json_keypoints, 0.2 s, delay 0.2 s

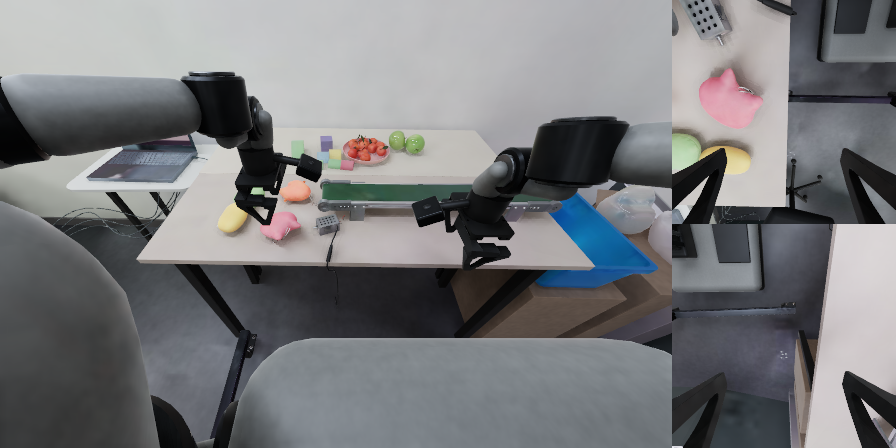R 350 -180 160, 0 0 -100, 100 0 0, 89. L 432 193 192, 1 1 -100, -100 1 -1, 90. Base. Camera 64 59 515, 70 0 -72, 0 -100 0
{"right": {"points": [350.2, -180.4, 279.6, 295.7, -180.4, 159.6, 405.0, -180.4, 159.7]}, "left": {"points": [429.8, 191.7, 312.0, 376.8, 193.1, 191.2, 486.3, 192.3, 192.8]}, "base": [0.0, 0.0, 0.000]}

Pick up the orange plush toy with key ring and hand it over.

{"right": {"points": [350.1, -180.6, 279.7, 295.6, -180.5, 159.6, 405.0, -180.6, 159.8]}, "left": {"points": [429.7, 191.7, 311.8, 376.8, 193.1, 191.0, 486.1, 192.3, 192.7]}, "base": [19.9, 0.0, 0.000]}
